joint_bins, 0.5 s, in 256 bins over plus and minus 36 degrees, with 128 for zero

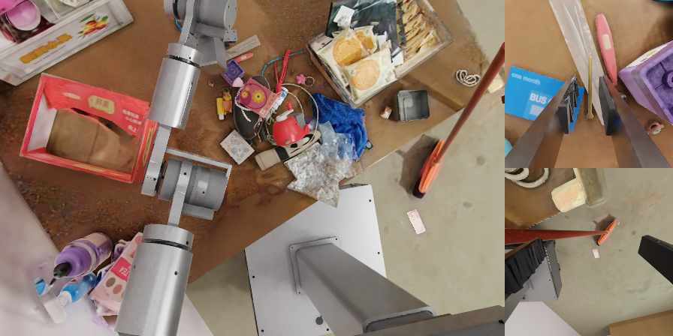R joints 121 -61 -71 -101 9 140 -9, 412 -525 82, -3 0 -100, 2 -100 -1, 96. L joints 26 89 -72 -31 -27 89 66, 656 237 25, -1 -31 -95, -100 3 0, 21. Camera 342 293 960, 0 -8 -100, -16 -98 8

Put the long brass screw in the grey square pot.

128 128 128 128 128 128 128 255 129 128 128 129 128 126 128 0
